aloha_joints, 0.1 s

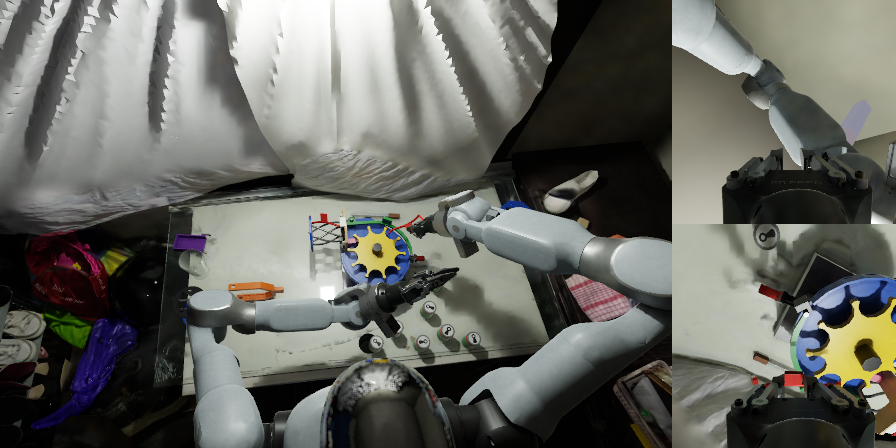R joints -107 -50 53 111 -49 25 -8, 515 -208 211, 39 24 -89, -44 90 5, 22. L joints 13 -67 67 -104 59 32 -51, 286 -216 451, 1 -68 74, 63 -57 -53, 20. Camera 14 46 1230, 46 -3 -89, -8 -100 0
[0.228, -1.171, 1.168, -1.808, 1.029, 0.560, -0.890, 0.20, -1.866, -0.875, 0.921, 1.935, -0.847, 0.444, -0.143, 0.21]

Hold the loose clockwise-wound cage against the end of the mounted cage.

[0.333, -1.119, 1.100, -1.833, 1.031, 0.578, -0.885, 0.21, -1.860, -0.885, 0.909, 1.935, -0.844, 0.437, -0.137, 0.00]
